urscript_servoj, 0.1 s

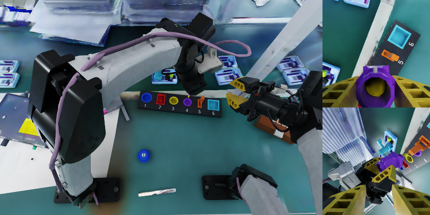R joints -28 55 34 -31 -57 68, 259 -210 181, 69 58 -43, -56 7 -82, 33. L joints -43 116 98 -52 12 21, 319 -116 121, 11 -38 -92, -92 -38 5, 38. Camera 22 2 590, 41 -1 -91, -2 -100 0
servoj([-0.4850, 0.9622, 0.5973, -0.5378, -0.9959, 1.1825]) # right
rq_move(166) # right
servoj([-0.7572, 2.0287, 1.7120, -0.9001, 0.2072, 0.3746]) # left
rq_move(153) # left

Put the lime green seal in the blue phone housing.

servoj([-0.4850, 0.9622, 0.5973, -0.5384, -0.9934, 1.1825]) # right
rq_move(163) # right
servoj([-0.7624, 2.0418, 1.7113, -0.9316, 0.2068, 0.3694]) # left
rq_move(201) # left
